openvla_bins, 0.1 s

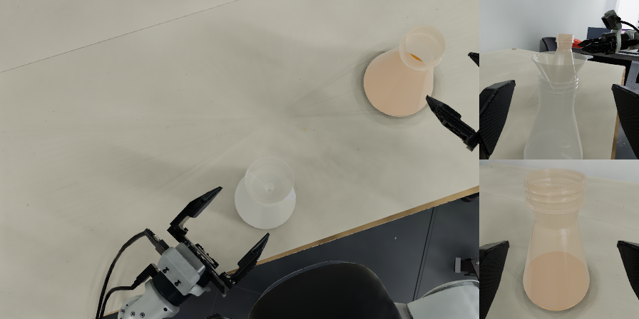R 283 -104 853, -69 -64 34, 71 -68 17, 81. L -1 71 802, 71 -70 0, 69 70 -17, 78. Camera 933, 0 -23 -97

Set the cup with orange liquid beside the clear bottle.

122 124 130 127 127 129 232 128 128 128 128 128 128 244
